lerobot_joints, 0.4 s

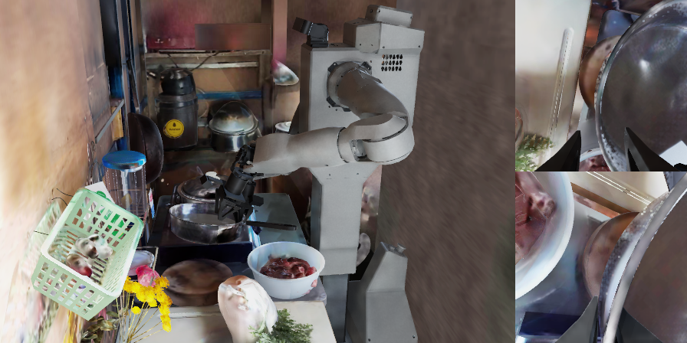R joints -20 -11 60 105 51 -41 67, 393 223 204, 22 48 -85, 89 26 38, 9. L joints 24 87 -46 -126 125 24 -48, 461 362 318, 46 -5 -89, 16 -98 14, 35. Camera 479 1804 983, -9 -94 -34, -100 9 0
{"right_j1.pos": -19.8, "right_j2.pos": -10.9, "right_j3.pos": 59.7, "right_j4.pos": 104.6, "right_j5.pos": 51.3, "right_j6.pos": -41.0, "right_j7.pos": 66.8, "right_grip.pos": 10, "left_j1.pos": 24.5, "left_j2.pos": 86.8, "left_j3.pos": -46.5, "left_j4.pos": -126.1, "left_j5.pos": 125.5, "left_j6.pos": 23.9, "left_j7.pos": -47.8, "left_grip.pos": 39}

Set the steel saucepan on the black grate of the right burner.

{"right_j1.pos": -19.9, "right_j2.pos": -10.9, "right_j3.pos": 59.6, "right_j4.pos": 104.6, "right_j5.pos": 51.4, "right_j6.pos": -40.9, "right_j7.pos": 66.6, "right_grip.pos": 0, "left_j1.pos": 24.7, "left_j2.pos": 91.6, "left_j3.pos": -46.1, "left_j4.pos": -126.6, "left_j5.pos": 126.4, "left_j6.pos": 23.7, "left_j7.pos": -44.5, "left_grip.pos": 40}
